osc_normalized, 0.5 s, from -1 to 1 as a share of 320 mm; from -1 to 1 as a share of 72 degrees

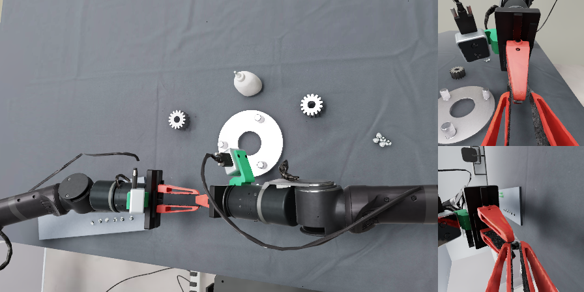R 249 64 111, 0 93 -37, 0 -37 -93, 8. L 249 85 110, -1 -99 -14, -100 1 0, 20. Camera 298 -197 703, 8 36 -93, 3 -93 -36

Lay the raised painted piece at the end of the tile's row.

[0.001, 0.000, -0.001, 0.000, 0.000, 0.000, 1.00, 0.000, -0.004, -0.002, -0.005, -0.004, 0.000, 1.00]
